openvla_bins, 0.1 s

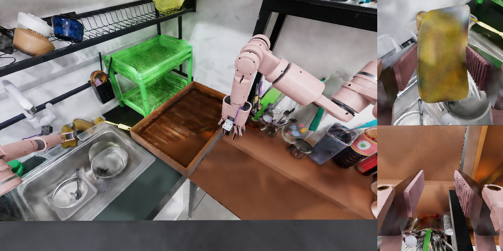R 167 34 666, 8 55 83, -80 -45 38, 35. L -523 40 704, -11 -13 98, 99 -12 10, 50. Base. Camera 711, 2 -66 -75

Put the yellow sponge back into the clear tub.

128 128 128 128 128 128 112 107 130 133 130 127 128 136 128 128 128
